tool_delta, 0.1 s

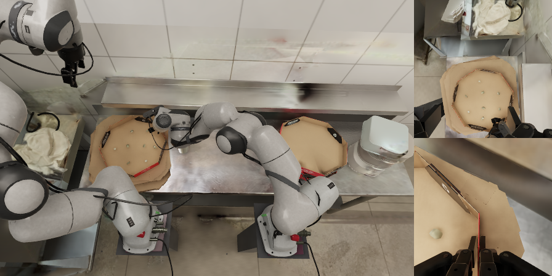R -264 1214 712, -25 87 42, 85 -1 53, 8. L -457 665 599, -26 97 1, 5 0 100, 88. Camera 1284, 2 88 47, 100 -2 0

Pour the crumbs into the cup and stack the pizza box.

R501499500501501501492 L500500500500500500501
